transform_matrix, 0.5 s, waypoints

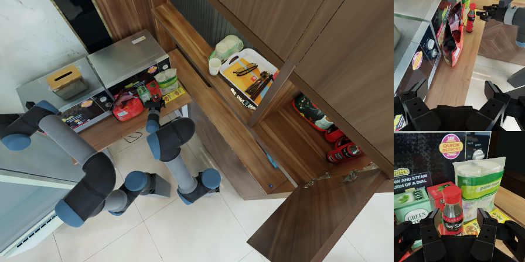R 562 134 190, 93 3 -36, 3 -100 0, 55. L 307 562 428, 45 -43 -79, -70 -72 -1, 85. Camera -135 -132 1312, 37 -1 -93, -3 -100 0
right matrix: 0.355 0.032 0.934 0.562 0.014 -0.999 0.029 0.134 0.935 0.003 -0.355 0.190; gripper: 0.055
left matrix: 0.562 -0.697 0.445 0.307 -0.551 -0.717 -0.426 0.562 0.616 -0.006 -0.787 0.428; gripper: 0.085

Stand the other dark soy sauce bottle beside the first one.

right matrix: 0.370 -0.280 0.886 0.473 -0.109 -0.960 -0.259 0.008 0.923 -0.001 -0.385 0.261; gripper: 0.056
left matrix: 0.562 -0.697 0.446 0.307 -0.552 -0.717 -0.425 0.562 0.616 -0.007 -0.788 0.428
